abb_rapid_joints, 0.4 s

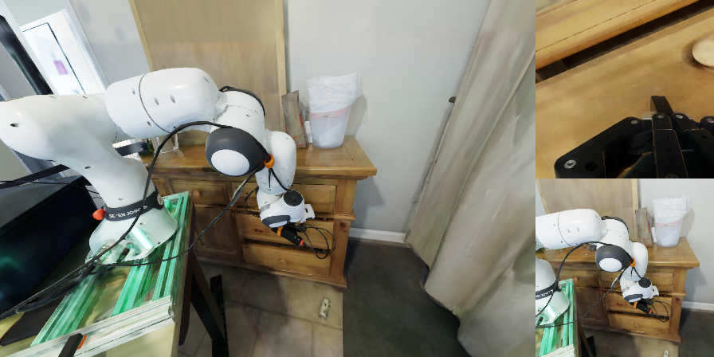R joints -27 84 25 -104 -16 189 -44, 527 112 -356, 19 42 -89, -61 76 22, 0. Camera 247 -493 299, 24 86 -46, 94 -32 -10
MoveAbsJ [-27.3,83.9,24.6,-104.1,-15.6,189.0,-44.4], vmax, fine, tool0;
g_MoveTo 0.1;

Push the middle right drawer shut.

MoveAbsJ [-25.0,85.1,26.2,-100.5,-14.5,187.0,-43.2], vmax, fine, tool0;
g_MoveTo 0.4;
